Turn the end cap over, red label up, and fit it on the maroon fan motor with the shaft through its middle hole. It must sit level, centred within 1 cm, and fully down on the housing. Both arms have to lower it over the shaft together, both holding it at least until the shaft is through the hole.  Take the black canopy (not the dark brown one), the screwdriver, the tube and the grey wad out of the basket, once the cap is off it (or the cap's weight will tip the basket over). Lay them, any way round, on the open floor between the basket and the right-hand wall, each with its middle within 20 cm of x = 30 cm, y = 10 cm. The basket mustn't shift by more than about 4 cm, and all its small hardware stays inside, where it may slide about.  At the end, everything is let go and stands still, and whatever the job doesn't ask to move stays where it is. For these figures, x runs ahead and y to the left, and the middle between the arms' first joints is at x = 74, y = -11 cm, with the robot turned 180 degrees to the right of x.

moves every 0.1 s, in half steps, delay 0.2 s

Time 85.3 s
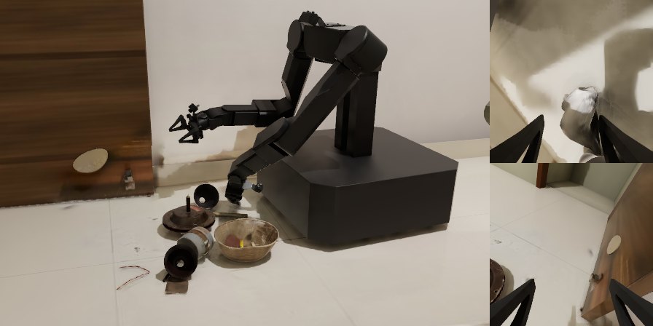C520 R430651745417528452445467576080e536640810 L490715744494583555479553417057e531623673

L500424415503480493500
L508442415503470486500
L506458410500460483500
L501470404499456480500
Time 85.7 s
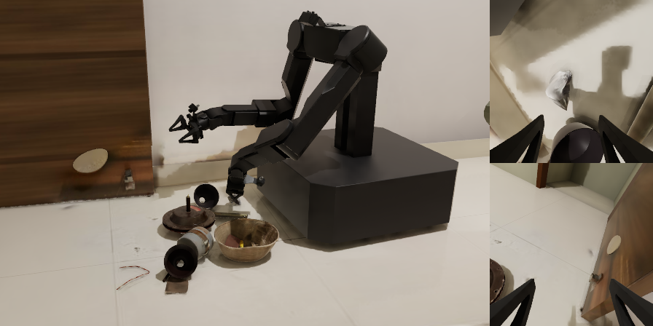C520 R430651745417528452445467576080e536640810 L491705729493585552491551415057e533620654

L504472403499456480500
L507476402499454480500
L513478402499454480500
L513480402499454480500
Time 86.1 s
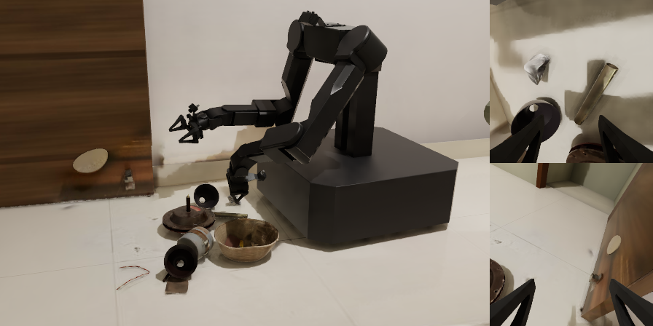C520 R430651745417528452445467576080e536640810 L491700711490588546524547415057e539619640

L509478401499454480500
L507478400497454480500
L506478398496454482500
L506480398498454482500
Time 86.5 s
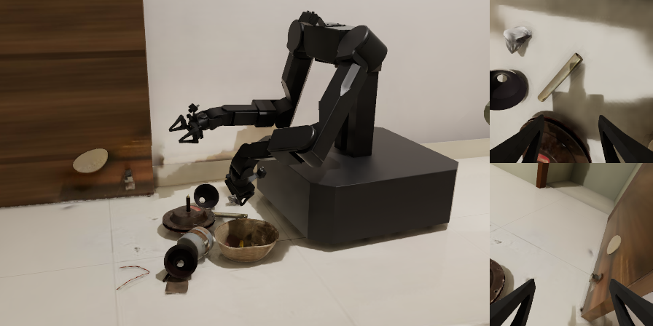C520 R430651745417528452445467576080e536640810 L494697694490591541557539427057e547618631

L509482397497454480500
L509488395495452479500
L506492393496452482500
L510504386495450479500
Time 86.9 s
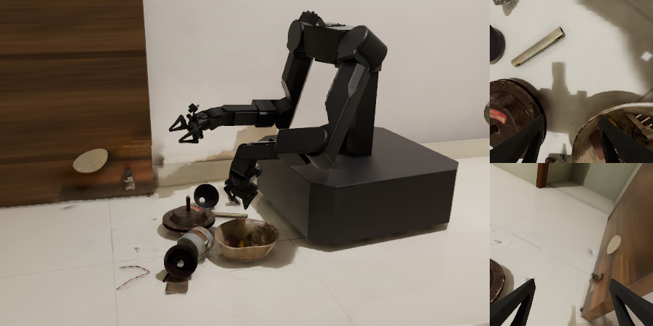C520 R430651745417528452445467576080e536640810 L495694677492593535581526448057e554618625

L514514377494448476500
L515518380494448476500
L514518382494448476500
L513536407497456480500
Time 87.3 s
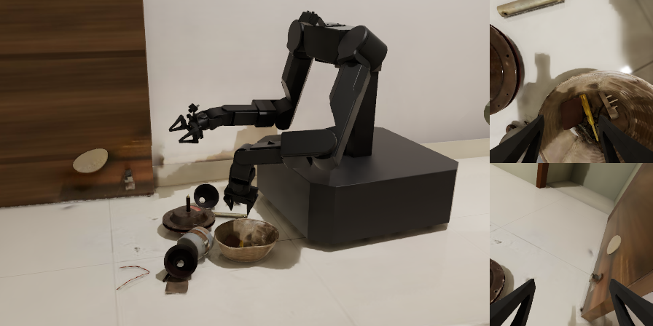C520 R430651745417528452445467576080e536640810 L496694660495595530596513475057e559619622

L511554431500464483500
L511562470500478489500
L501558503500490496500
L496538518e477500515
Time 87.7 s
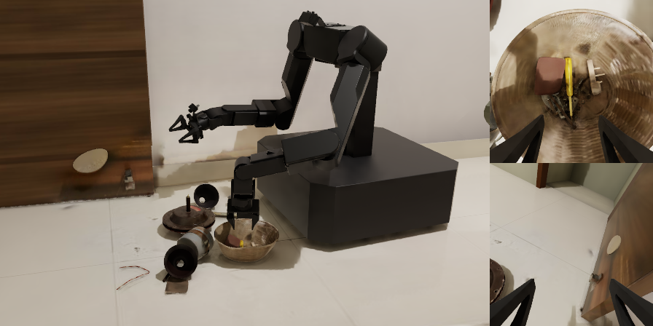C520 R430651745417528452445467576080e536640810 L499702643500597526600500501057e560620623

L505530510e482496508
L504512489
L493498485
L488492491
